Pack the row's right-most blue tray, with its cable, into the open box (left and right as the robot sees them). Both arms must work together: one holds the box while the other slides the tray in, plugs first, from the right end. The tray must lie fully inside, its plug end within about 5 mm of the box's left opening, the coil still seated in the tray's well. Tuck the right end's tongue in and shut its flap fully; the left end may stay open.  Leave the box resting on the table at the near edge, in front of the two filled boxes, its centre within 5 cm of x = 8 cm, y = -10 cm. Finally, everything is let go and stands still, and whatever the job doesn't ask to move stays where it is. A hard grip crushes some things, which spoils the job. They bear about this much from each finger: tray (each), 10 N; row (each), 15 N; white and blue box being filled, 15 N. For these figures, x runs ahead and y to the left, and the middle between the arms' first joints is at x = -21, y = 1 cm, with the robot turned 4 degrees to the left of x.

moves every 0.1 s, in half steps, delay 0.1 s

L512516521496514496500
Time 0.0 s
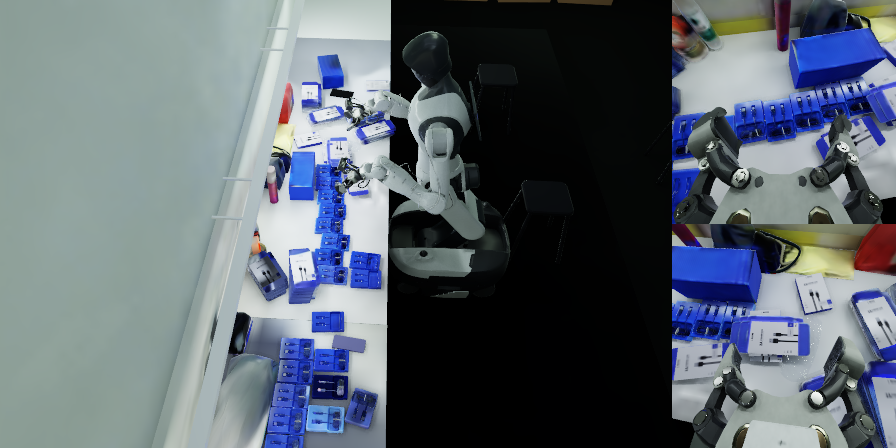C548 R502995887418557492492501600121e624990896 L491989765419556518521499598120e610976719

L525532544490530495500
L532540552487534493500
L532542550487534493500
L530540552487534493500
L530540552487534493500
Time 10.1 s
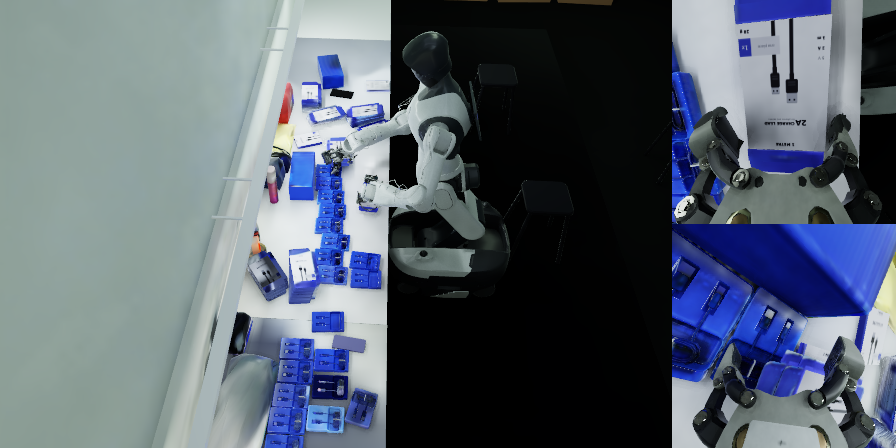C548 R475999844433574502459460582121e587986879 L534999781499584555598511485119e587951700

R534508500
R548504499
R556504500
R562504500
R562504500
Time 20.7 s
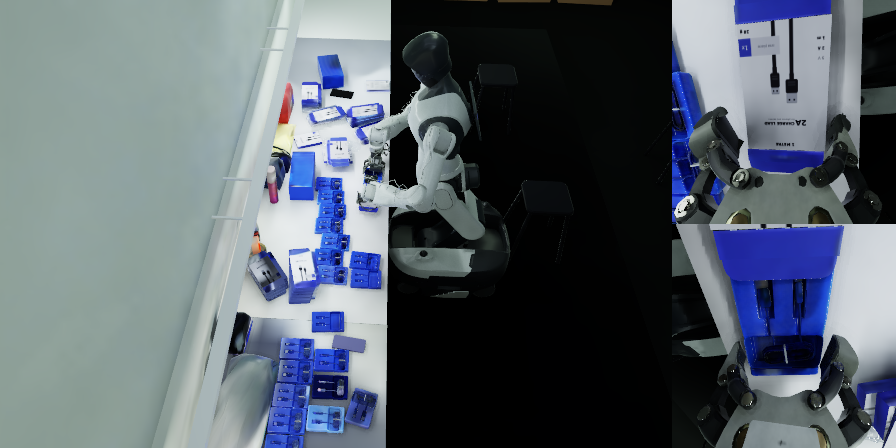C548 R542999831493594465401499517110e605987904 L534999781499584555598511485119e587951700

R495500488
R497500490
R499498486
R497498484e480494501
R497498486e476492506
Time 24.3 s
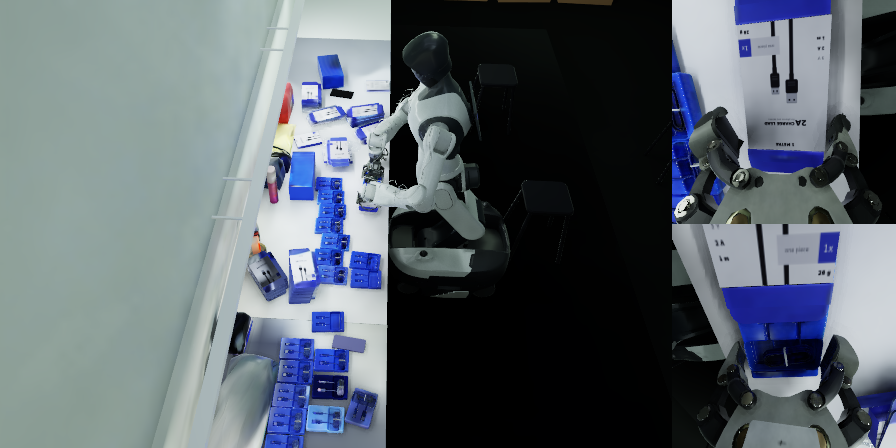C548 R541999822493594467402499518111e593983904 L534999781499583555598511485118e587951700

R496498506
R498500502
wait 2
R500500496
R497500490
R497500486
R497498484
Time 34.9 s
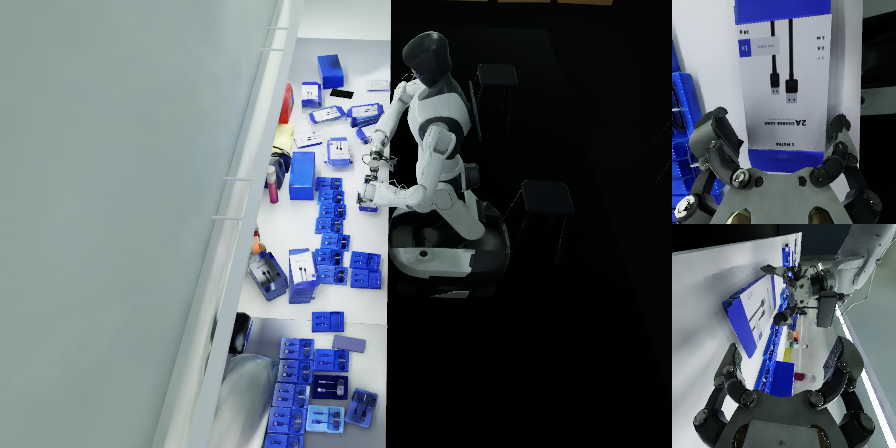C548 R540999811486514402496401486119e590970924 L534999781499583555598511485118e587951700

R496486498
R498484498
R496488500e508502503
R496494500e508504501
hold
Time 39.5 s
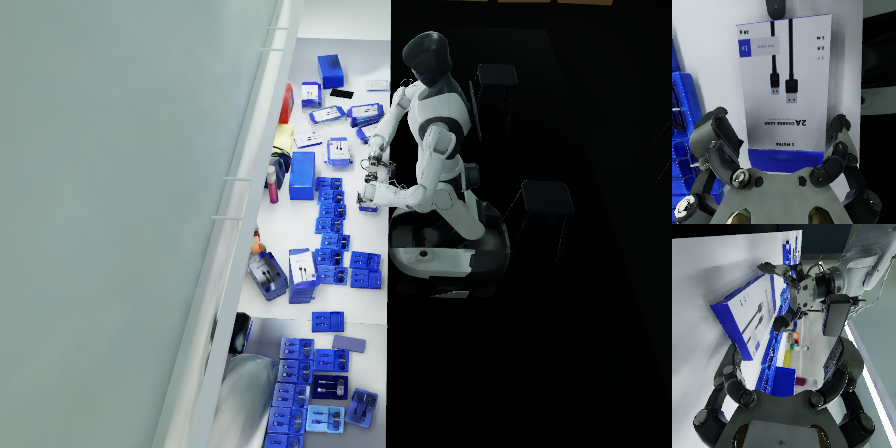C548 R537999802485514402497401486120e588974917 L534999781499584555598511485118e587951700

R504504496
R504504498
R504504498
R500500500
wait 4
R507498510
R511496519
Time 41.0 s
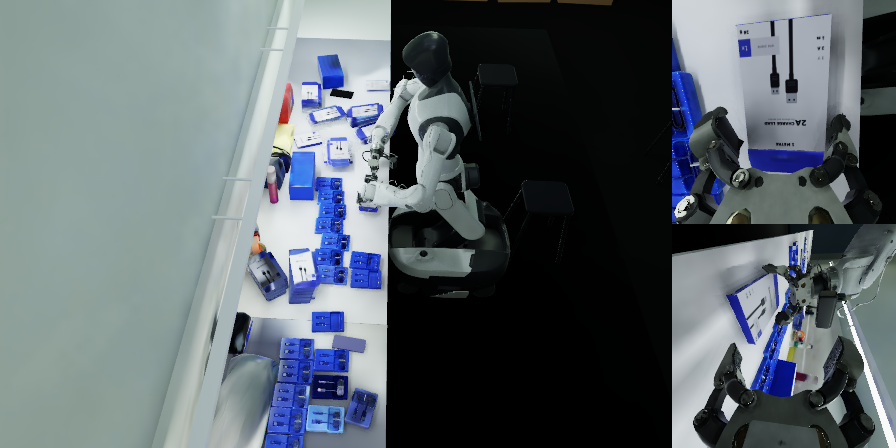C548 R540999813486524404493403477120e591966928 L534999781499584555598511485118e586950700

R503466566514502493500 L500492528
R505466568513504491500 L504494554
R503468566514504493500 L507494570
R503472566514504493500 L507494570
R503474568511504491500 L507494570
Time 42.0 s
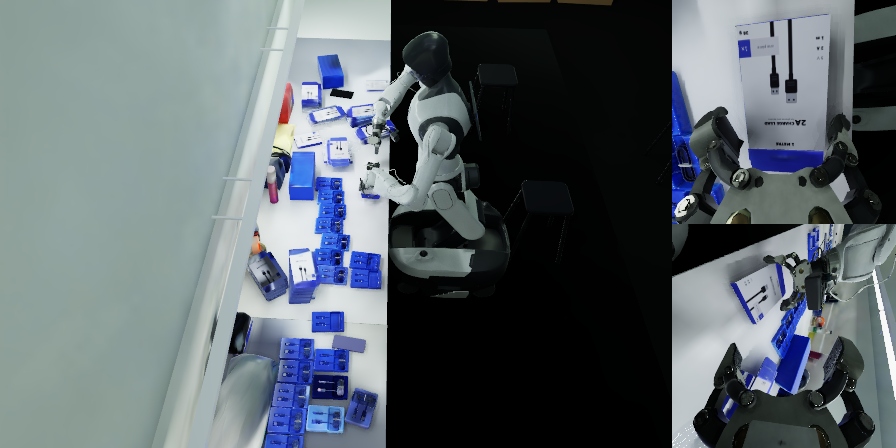C548 R542999846484543411475411461120e606942947 L538999806499584554598511485118e580960710

R501488574505510492500 L507494568
R499490572508510493500 L507496566
R499488572508510493500 L507496566
R499486574505510492500 L507496566
R499488572505510492500 L509496566502502500506
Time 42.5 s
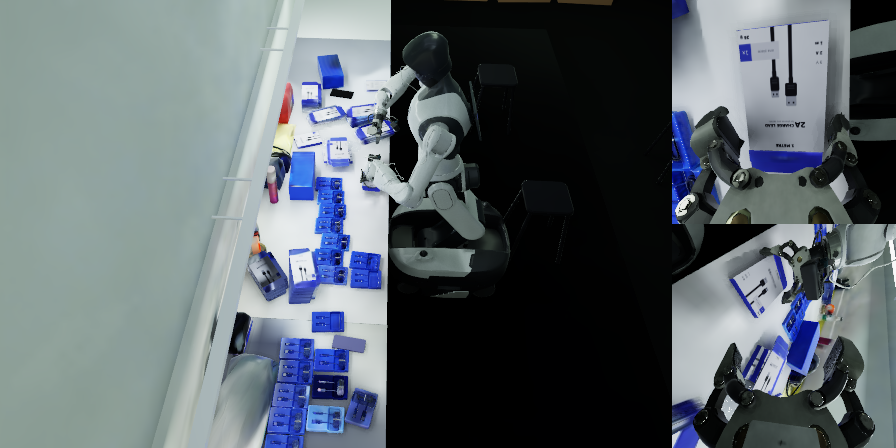C548 R543999863480549415465415460120e614932950 L540999822499584555598511485116e576966719

R499490574506510494500 L508498564
R499490576505510492500 L509498566
R499490574507510491500 L510498561
R497494546506508496500 L507498538
R499496536504506498500 L504500530
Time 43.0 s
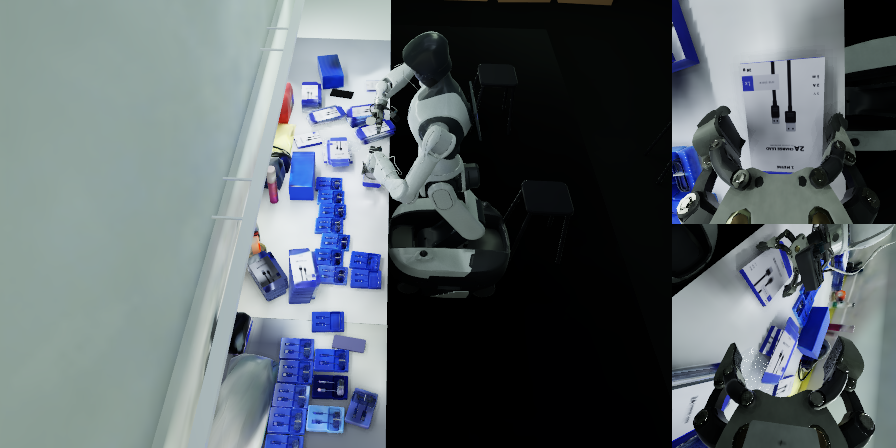C548 R543999880477554419456420460120e621924951 L542999837499583555598511484113e573971730

R501496538502506496500 L502500532
R499494542504506496500 L504500534
R498496534504504498500 L504500526500500500514
R498496528502504498500 L501500520
R500498524 L501498518500500500496
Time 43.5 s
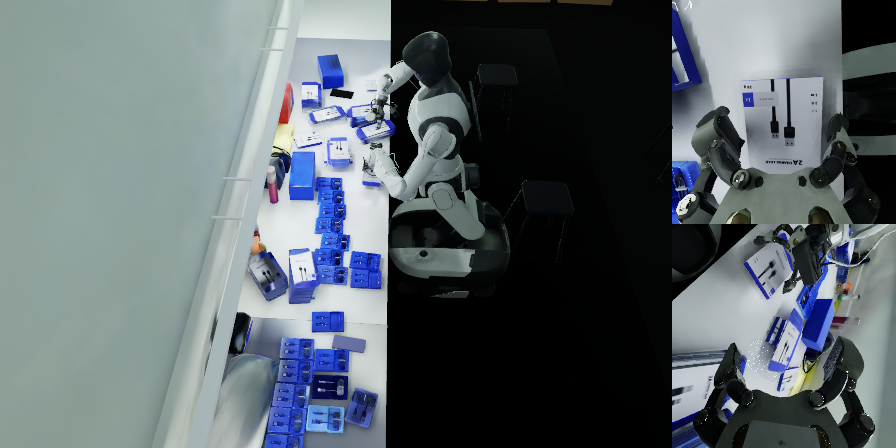C548 R543999888476556420452422460120e623921951 L544999844500583555598511484117e572973736

R499498520502502498500 L499498516500500500494
R499498518502502498500 L499498514e505508516
R499496516 L501500512e505508512
R499498510 L503504510
R498500506 L501508508
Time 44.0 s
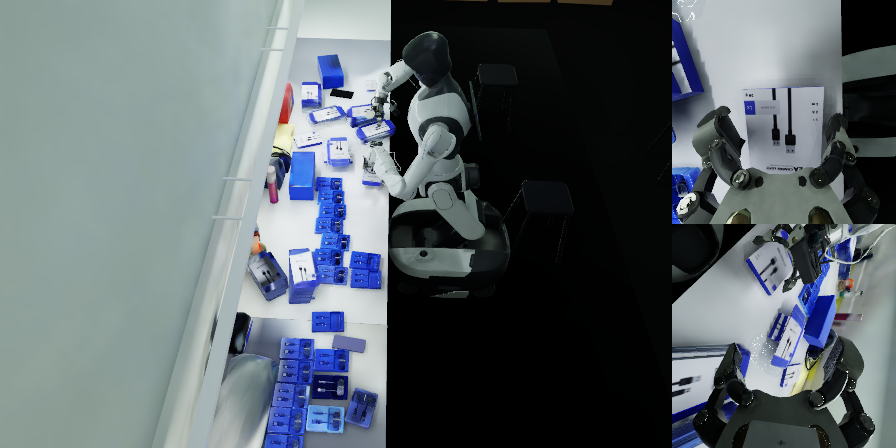C548 R543999891476556421450423460120e624920951 L544999847500584555598511484114e572974739

L502508504
L504506500
L504506498
L504506498
L504506498
L504506498
L504506498
L504506498
L504498498498500498507
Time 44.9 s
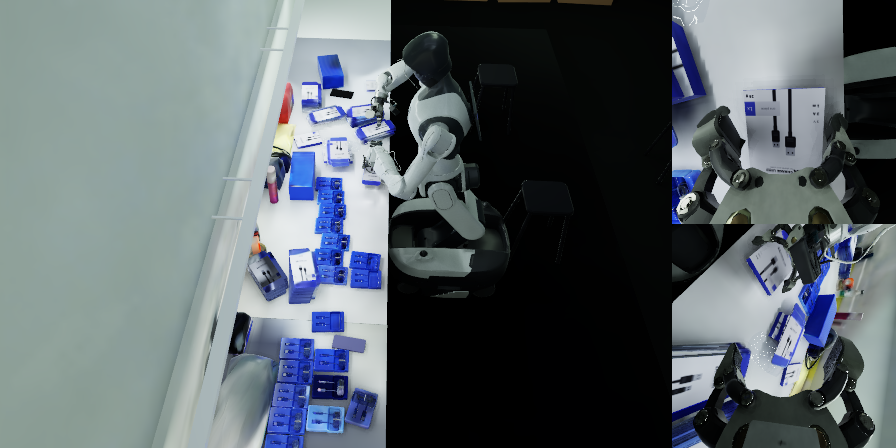C548 R543999892476557421450423460120e624920951 L543999848499583555598511484114e572974740

L504490498498500498507
L499476492
L493462486
L486470465
L485484453
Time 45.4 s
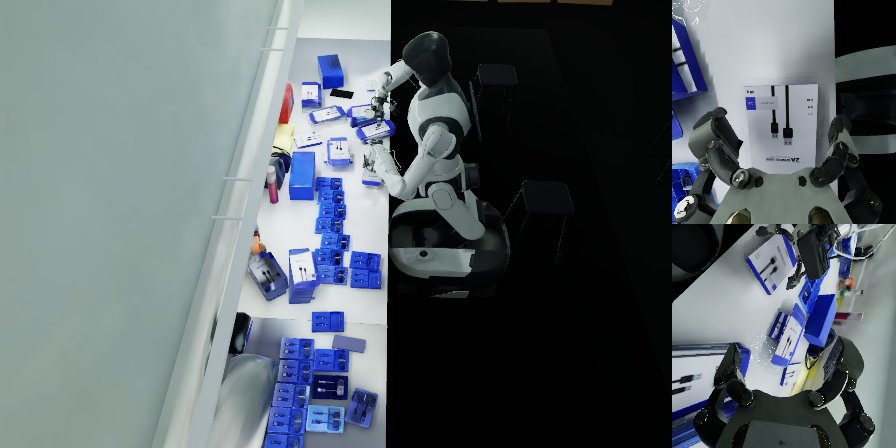C548 R543999892476557421450423460120e624920951 L544999845501584554598510484119e572973738

L485492453
L492492476
L495494480
L494494478
L492496476
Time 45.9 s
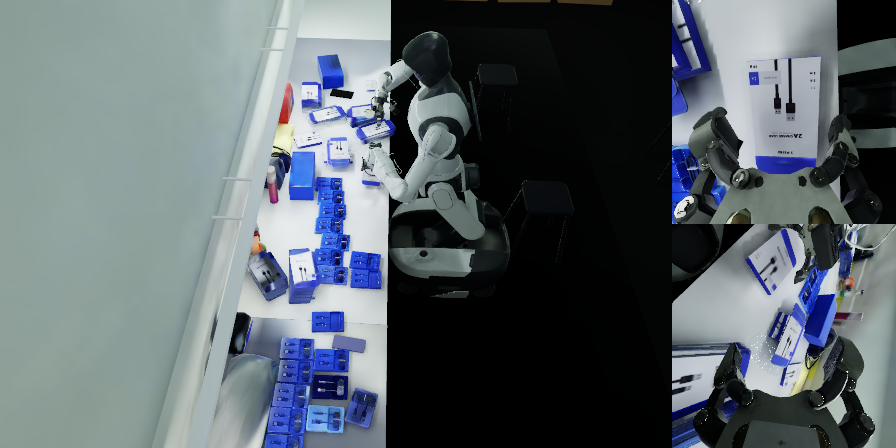C548 R543999892476557421450423460120e624920951 L542999837500584554598510484119e572970730

L495496482
L497496486
L497496486
L497496486
L495496486
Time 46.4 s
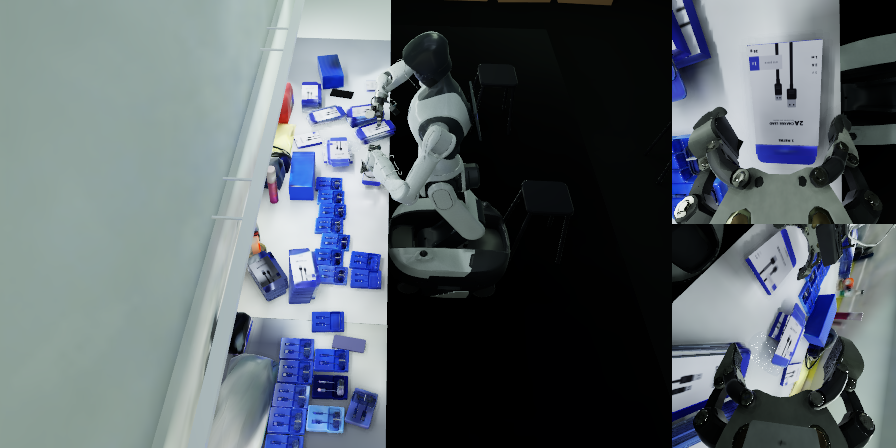C548 R543999892476557421450423460120e624920951 L541999832500584554598510484119e573969727

L497498490
L498498496
hold
L498496502
L498496502
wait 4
L500506500
L502512500
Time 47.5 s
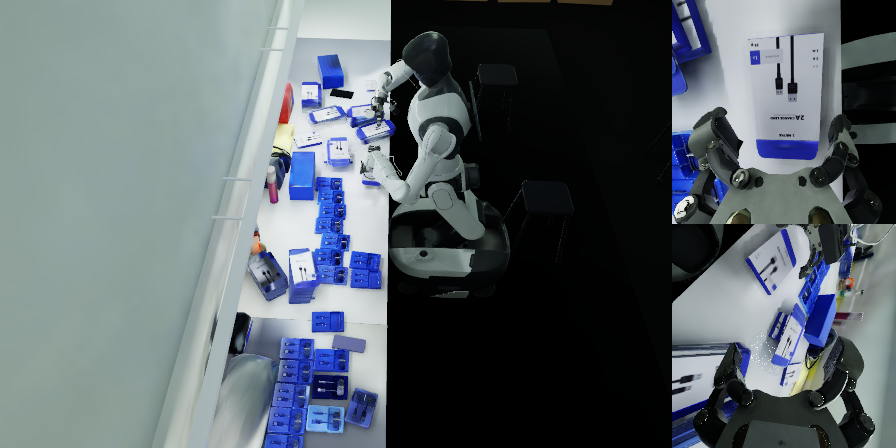C548 R543999892476557421450423460120e624920951 L540999831500584555598510484119e574968725

L502516498
L504518500500500500500
L502518500
L504514500
L502514500
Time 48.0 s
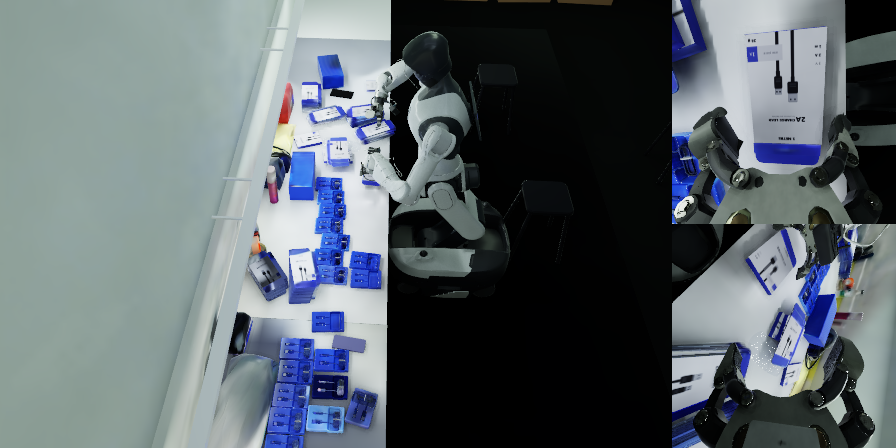C548 R543999892476557421450423460120e624920951 L540999830499584555598511484119e574969726

L502516500
L502518500
L502518500
L502514500
L504508500
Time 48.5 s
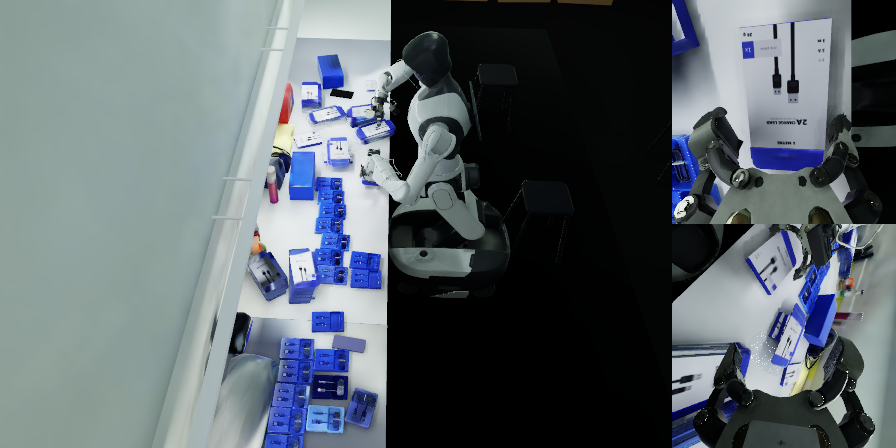C548 R543999892476557421450423460120e624920951 L540999831499584555598511484119e574970726

L502504500
L502504500
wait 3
L500502500500498500495
L500500500500498500495
L502500500500500500494
L500500500500500500495
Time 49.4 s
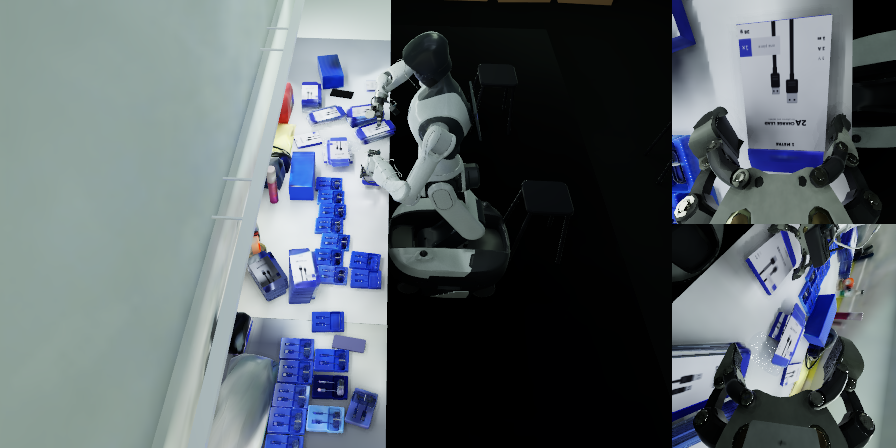C548 R543999892476557421450423460120e624920951 L540999831499584555598511485118e575970727

L500500500500500500495
L500500500500500500506
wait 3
L500496500
L500490500
L506490524
L507494546
L510496557
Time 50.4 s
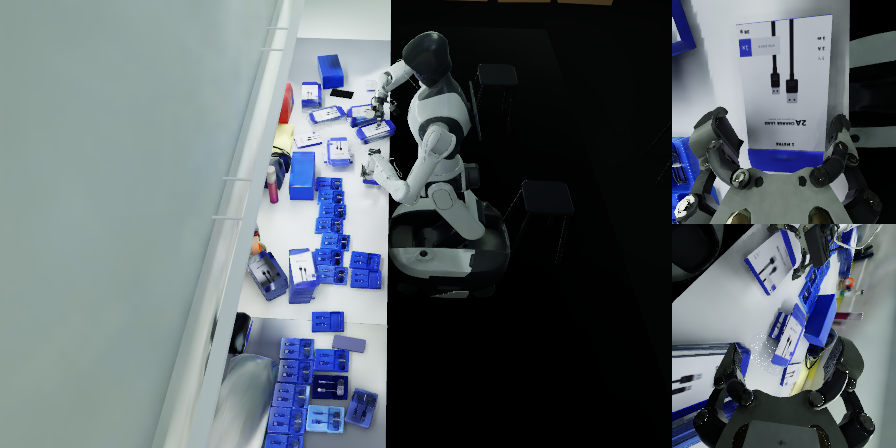C548 R543999892476557421450423460120e624920951 L541999833499584555598511485118e574971728

L505498548
L500496534
L500496528
L500496524
L500496522
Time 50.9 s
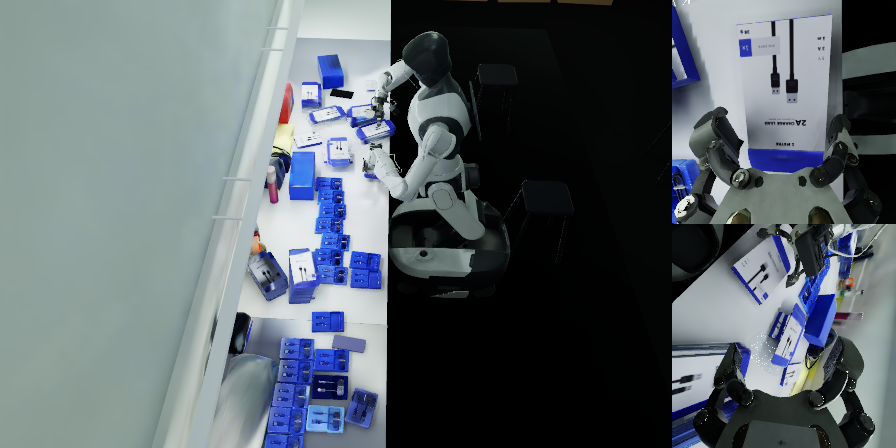C548 R543999892476557421450423460120e624920951 L544999843500584555598510485118e573973736

L499498518
L499498516
L499498516
L497496510
L496502504
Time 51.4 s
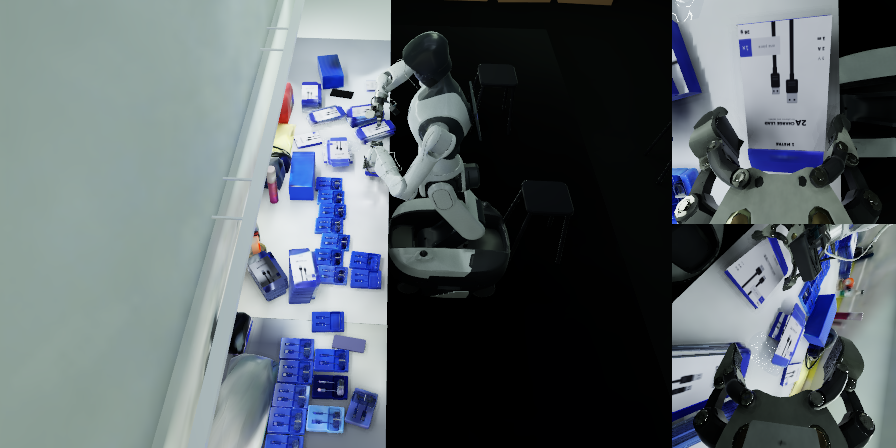C548 R543999892476557421450423460120e624920951 L545999847500584555598510485118e573974739

L494508502
L496504502
hold
hold
hold
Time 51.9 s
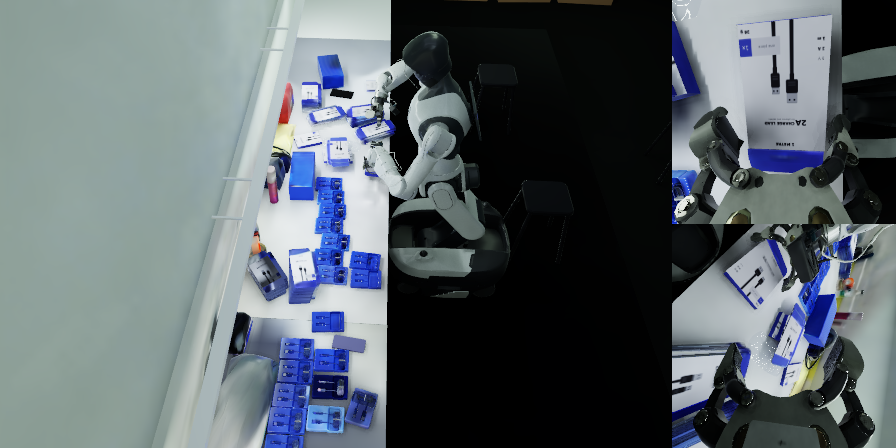C548 R543999892476557421450423460120e624920951 L544999848500584555598511485118e573974740

L496498502
hold
L498498502500498502514
hold
L502476494
L499456486
L472458472
L449472459
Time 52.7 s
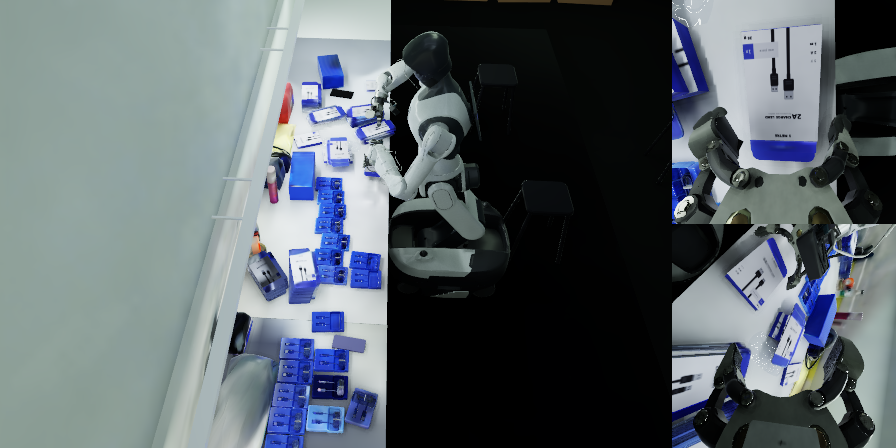C548 R543999892476557421450423460120e624920951 L544999846499584555598511485119e572973738

L451484461
L449490461
L445494458
L432494449
L453496465
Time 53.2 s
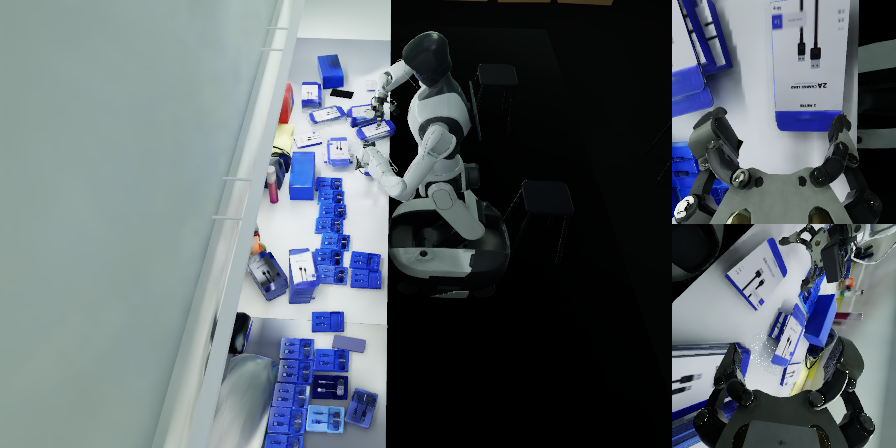C548 R543999892476557421450423460120e624920951 L532999836499583555598511485119e569969732

L454492469
L446486468500498498500
L429482459
L452488473
L442468480496494494500
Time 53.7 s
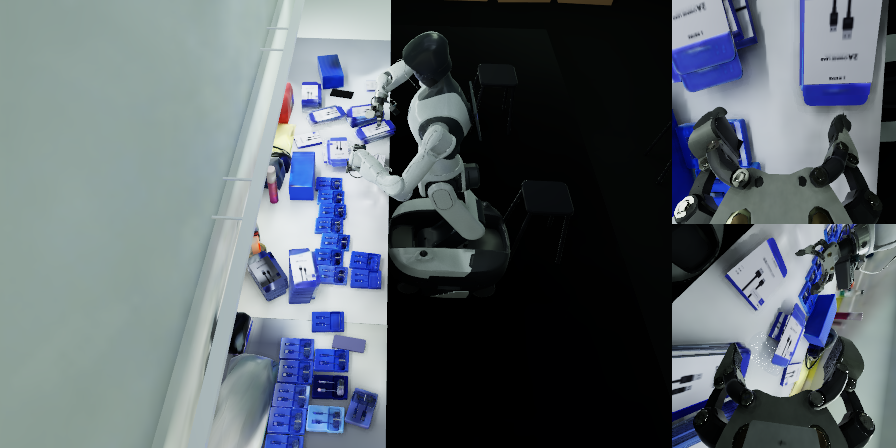C548 R543999892476557421450423460120e624920951 L520999828499584555598510486119e565964730

L421446481493490488500e445454520
L390426480491486493500e436442527
L392430477489488493500
L435458488496494498500
L472484496
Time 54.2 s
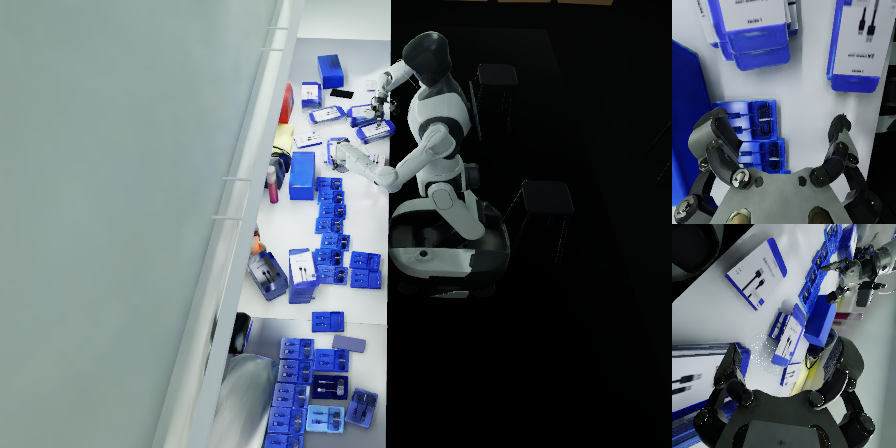C548 R543999892476557421450423460120e624920951 L501999824503586550600500493119e554955735

hold
hold
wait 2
L518500493507510508500
L535496488517520515500
L545496483521524519500
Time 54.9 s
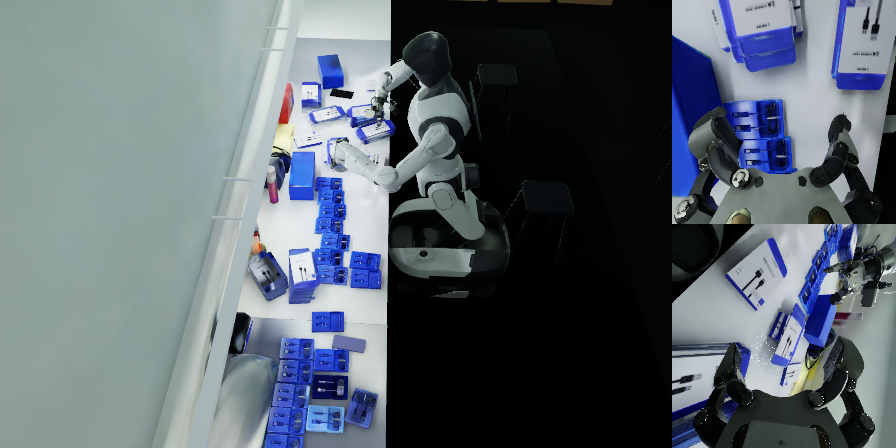C548 R543999892476557421450423460120e624920951 L501999823501584553599506489119e555954733

L545496483521524519500e532494438
L547496485521524517500e526482440
L543498481517524519500
L543498483519524519500
L547498485521524519500
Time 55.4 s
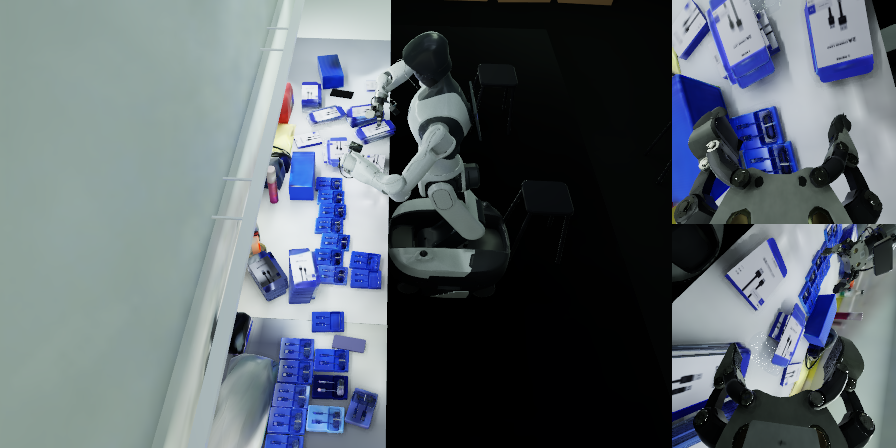C548 R543999892476557421450423460120e624920951 L511999820501573569591527470119e563953719

L545496483521524519500e517470457
L545498483519524517500e511464461
L541498479517524519500
L541496483519524521500
L543498485519524519500
